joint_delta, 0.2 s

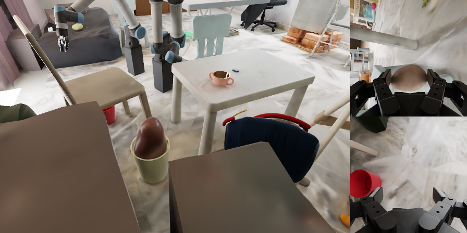R joints -181 -64 92 -135 -77 -4, 701 -65 481, 29 22 -93, 12 -97 -20, 85. L joints -138 -67 150 -152 -34 -37, -37 673 317, -70 49 -52, 54 -11 -84, 61. Camera 1053 1567 1009, -52 -57 -64, -73 68 -1

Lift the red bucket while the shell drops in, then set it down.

R570655423368538438500 L500500500500500500460
